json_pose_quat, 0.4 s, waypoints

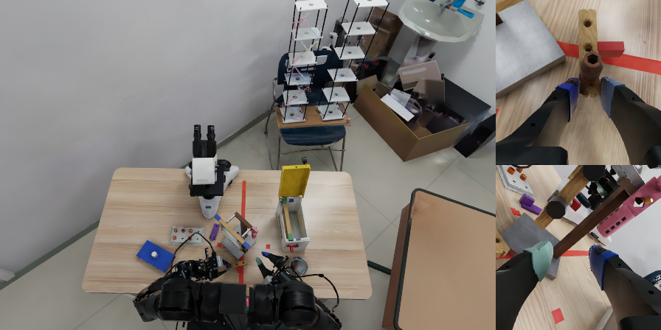R 214 -72 117, 67 75 -1, 51 -45 73, 33. L 187 61 42, 23 -82 -53, -97 -26 -2, 18. Camera -104 -26 1325, 52 1 -85, 3 -100 1
{"right": {"position": [0.214, -0.072, 0.117], "rotation": [0.007, -0.479, -0.525, -0.704], "gripper": 0.033}, "left": {"position": [0.187, 0.061, 0.042], "rotation": [0.288, 0.691, -0.538, 0.388], "gripper": 0.018}}

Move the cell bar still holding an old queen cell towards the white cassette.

{"right": {"position": [0.213, -0.072, 0.117], "rotation": [0.007, -0.479, -0.524, -0.704], "gripper": 0.034}, "left": {"position": [0.189, 0.121, 0.041], "rotation": [0.292, 0.689, -0.545, 0.377], "gripper": 0.000}}
